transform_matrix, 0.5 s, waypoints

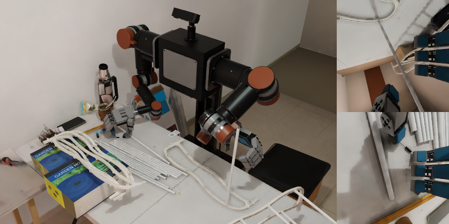R 314 -279 15, -5 -13 -99, -51 85 -8, 32, tips -99 -64 137, -100 -113 136, -71 -123 130, -44 -138 126. L 269 484 280, 90 0 -44, -13 96 -25, 53, tips -101 60 139, -106 127 140, -79 142 138, -49 153 133. Camera 1417 1106 1380, -62 -55 -56, -67 75 0
right matrix: -0.857 -0.513 -0.047 0.314 -0.504 0.855 -0.126 -0.279 0.105 -0.084 -0.991 0.015; gripper: 0.032; thumb: -0.099 -0.064 0.137; index: -0.100 -0.113 0.136; middle: -0.071 -0.123 0.130; ring: -0.044 -0.138 0.126
left matrix: -0.420 -0.127 0.899 0.269 -0.284 0.959 0.002 0.484 -0.862 -0.254 -0.438 0.280; gripper: 0.053; thumb: -0.101 0.060 0.139; index: -0.106 0.127 0.140; middle: -0.079 0.142 0.138; ring: -0.049 0.153 0.133

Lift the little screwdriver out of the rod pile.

right matrix: -0.858 -0.511 -0.045 0.314 -0.503 0.855 -0.124 -0.279 0.102 -0.084 -0.991 0.025; gripper: 0.033
left matrix: -0.420 -0.127 0.899 0.269 -0.284 0.959 0.003 0.484 -0.862 -0.254 -0.439 0.280; gripper: 0.054; ring: -0.049 0.152 0.132
